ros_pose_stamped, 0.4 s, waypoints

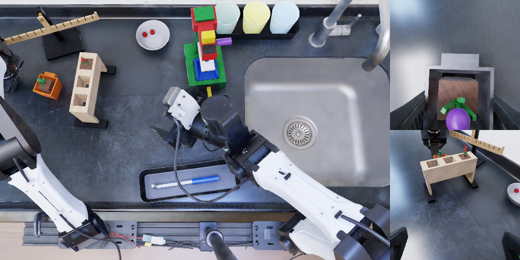R 281 68 174, 43 77 -47, 87 -49 0, 94. L 416 536 47, 10 46 -88, 97 -25 -3, 54. Camera 60 0 885, 24 0 -97, 1 -100 0
right_pose: {position: {x: 0.2809, y: 0.0676, z: 0.1741}, orientation: {x: -0.739, y: -0.433, z: -0.446, w: 0.262}}
right_gripper: {position: 0.0936}
left_pose: {position: {x: 0.4156, y: 0.5359, z: 0.0466}, orientation: {x: -0.770, y: -0.590, z: -0.185, w: 0.158}}
left_gripper: {position: 0.0541}

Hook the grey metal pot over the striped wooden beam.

right_pose: {position: {x: 0.2794, y: 0.0659, z: 0.1715}, orientation: {x: -0.741, y: -0.434, z: -0.440, w: 0.261}}
right_gripper: {position: 0.0940}
left_pose: {position: {x: 0.4167, y: 0.5383, z: 0.0732}, orientation: {x: -0.764, y: -0.594, z: -0.200, w: 0.157}}
left_gripper: {position: 0.0131}
